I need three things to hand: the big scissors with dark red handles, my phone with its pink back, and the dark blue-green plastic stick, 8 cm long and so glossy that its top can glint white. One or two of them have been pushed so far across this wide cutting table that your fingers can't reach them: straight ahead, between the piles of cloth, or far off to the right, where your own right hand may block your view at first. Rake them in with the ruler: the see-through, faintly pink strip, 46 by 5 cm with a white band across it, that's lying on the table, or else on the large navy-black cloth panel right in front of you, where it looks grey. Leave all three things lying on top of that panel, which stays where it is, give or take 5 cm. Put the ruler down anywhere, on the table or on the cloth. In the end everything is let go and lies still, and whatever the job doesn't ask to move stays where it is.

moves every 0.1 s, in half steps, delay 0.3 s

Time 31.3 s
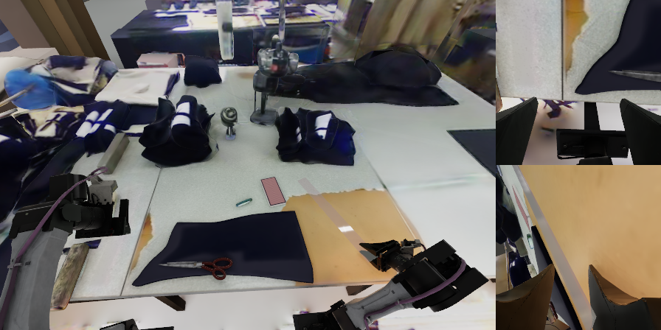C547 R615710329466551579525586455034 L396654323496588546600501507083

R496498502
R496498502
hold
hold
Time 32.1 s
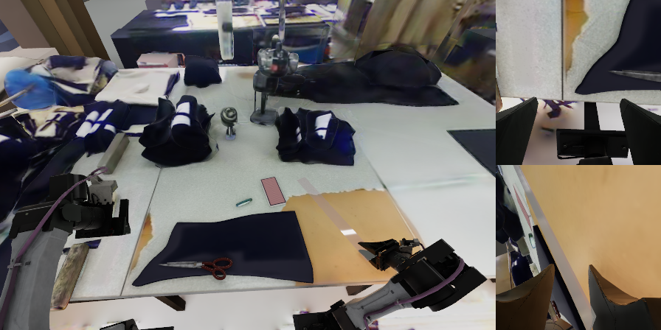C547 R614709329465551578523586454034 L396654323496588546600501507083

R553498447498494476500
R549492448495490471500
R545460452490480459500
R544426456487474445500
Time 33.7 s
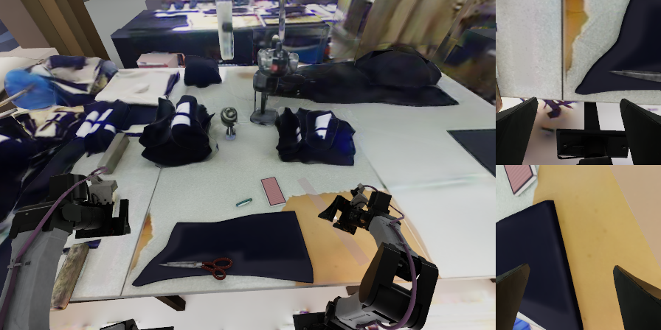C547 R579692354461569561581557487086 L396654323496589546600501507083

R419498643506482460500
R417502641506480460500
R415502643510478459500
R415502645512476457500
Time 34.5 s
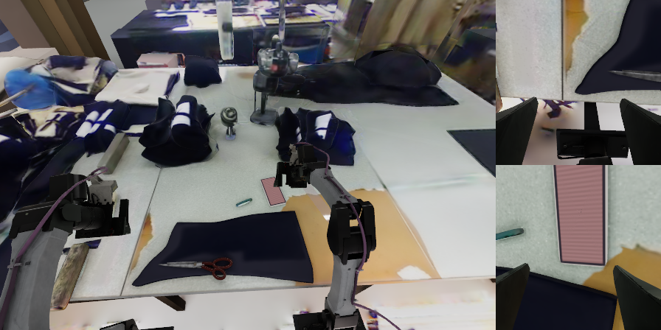C547 R539687395465578552594529519086 L396654323496589546600501507083

R520518526505502486500
R518508524507502491500
R516508522505502490500
R514508521505502492500
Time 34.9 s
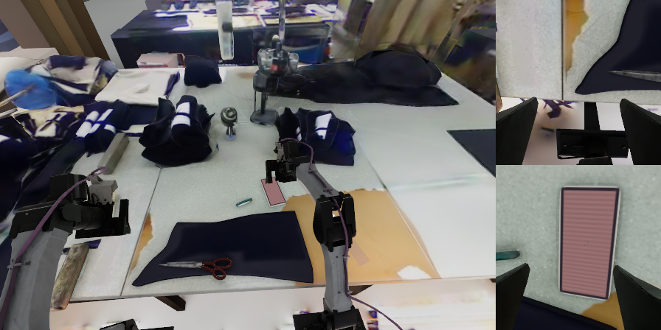C547 R533692403468580551594521526086 L396654323496589546600501507083

R512508521505502492500
R509514513
R507510507
R504504504
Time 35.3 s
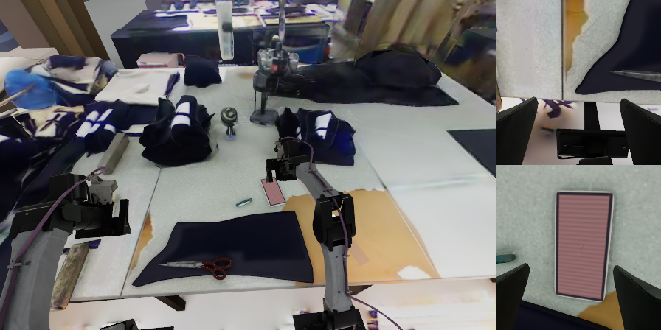C547 R534692404471579553595518526086 L396654323496589546600501507083

R502498504
R502496502
hold
hold
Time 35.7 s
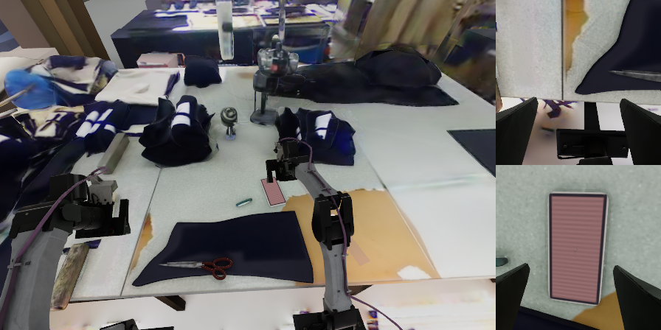C547 R535693405473580553595516526086 L396654323496589546600501507083

hold
R502524500
R506550499
R511580489
R517606471486498499500
R516600475486500499500
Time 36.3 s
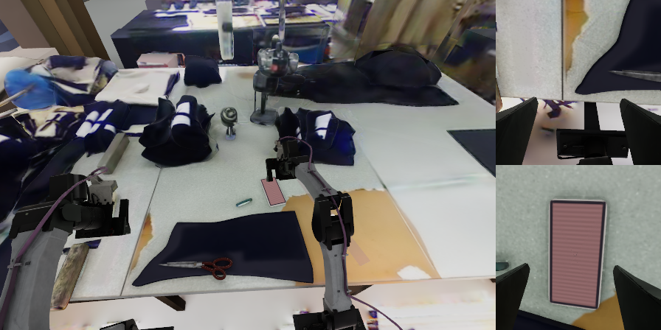C547 R534692408472577557595515526086 L396654323496589546600501507083

R516588475488500499500
R512572477490500499500
R508562477490500499500
R504546476490500501500
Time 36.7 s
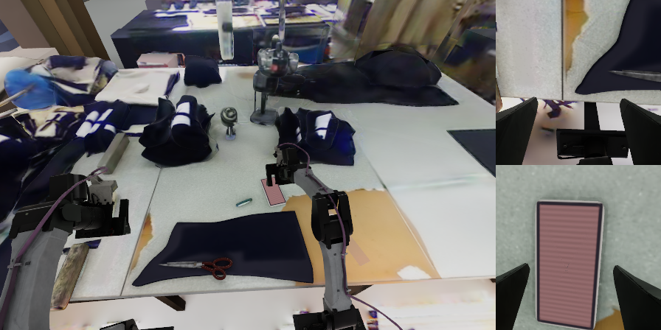C547 R535703408472577557595514527086 L396654323496589546600501507083

R502536476490500501500
R494524475490500501500
R486516475490500501500
R480512472490500501500
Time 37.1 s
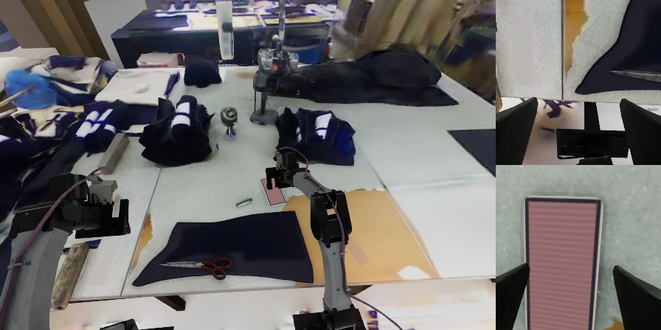C547 R535708408472577557595514527086 L396654323496589546600501507083

R476508472490500501500
R468506471492500501500
R464504473492502501500
R468508473495502491500
R474512476500504482500
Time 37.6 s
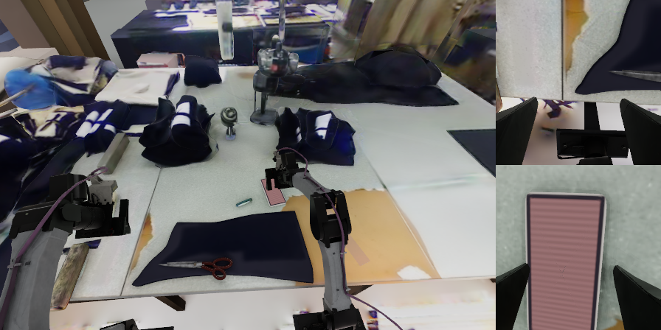C547 R534709407472578556595515527086 L396654323496589546600501507083

R476516476500504476500
R476520476503502472500
R486518477500502478500
R496518480497502486500
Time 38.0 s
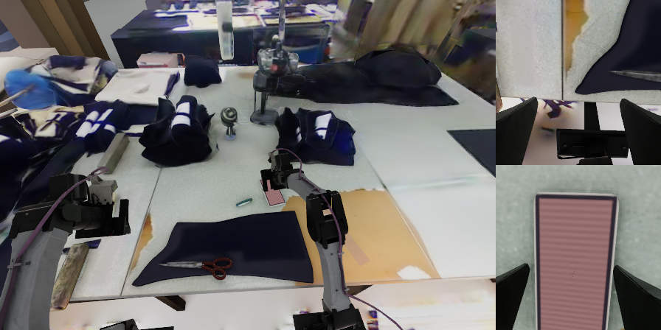C547 R530709406477579557596509527086 L396654323496589546600501507083

R504518480495502491500
R508518481495502493500
R504518480494500495500
R504518480494500497500
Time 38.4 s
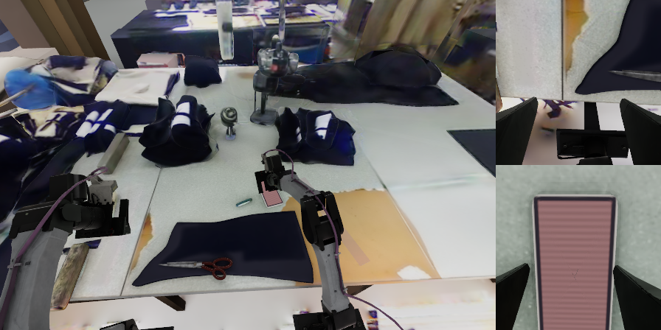C547 R526709405483579559596500527086 L396654323496589546600501507083

R502514482
R499506488
R497498494
R497498494
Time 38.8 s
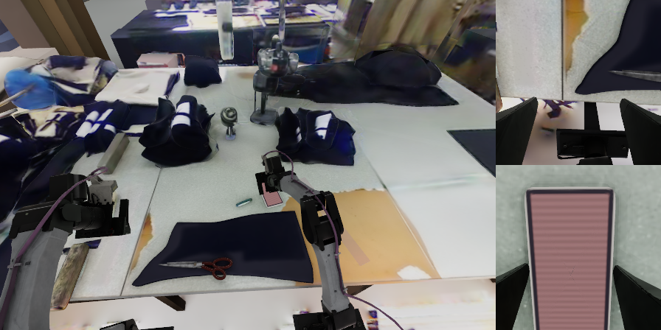C547 R528711404485580558597499526086 L396654323496589546600501507083

R497498494
R497498494
R496498496
R496498498
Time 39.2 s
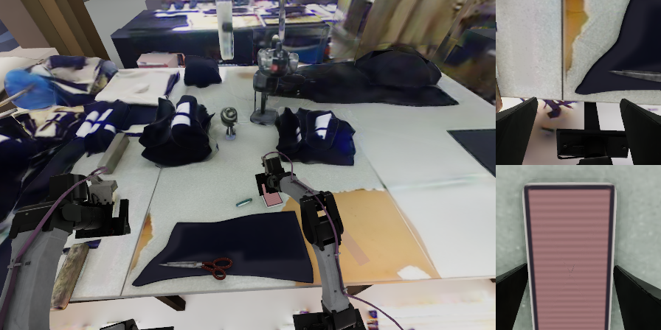C547 R528712404486580558597498526086 L396654323496589546600501507083

hold
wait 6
R498498500500500500474
R500498500500500500474
R500498500500500500477
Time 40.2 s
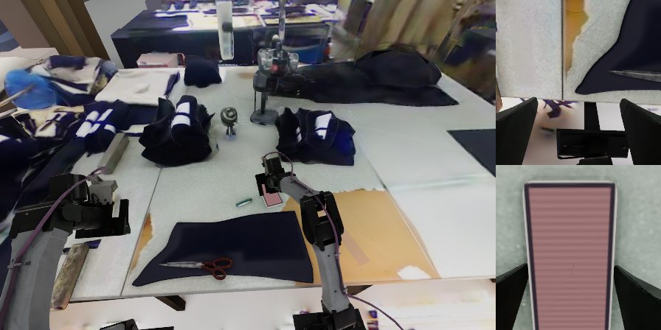C547 R528712403486581557597498526086 L396654323496589546600501507083

R500498500500500500477
R500498500500500500477
R500468498
R502440496
R505392488
R507348491512502503490
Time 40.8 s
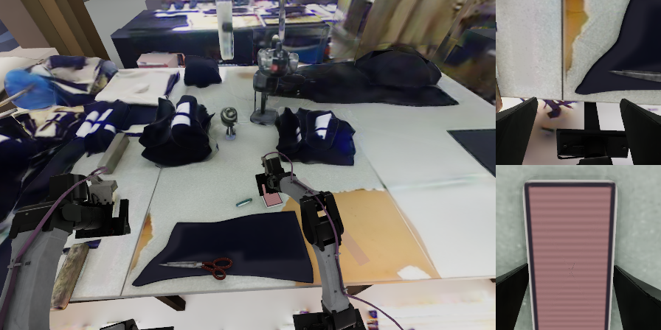C547 R527712403486581557597498526084 L396654323496589546600501507083

R504328478520502506490
R499322466527502509490
R499370422526502506490
R505434376516502503490
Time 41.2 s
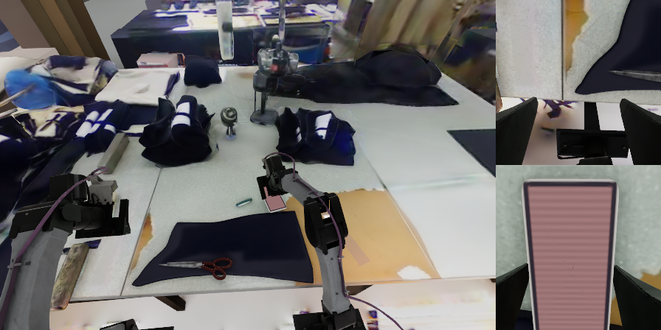C547 R530708394489588546596498527084 L396654323496589546600501507083

R505484356508504503490
R509498354506506501490
R509490360510508501490
R508482366514510503490
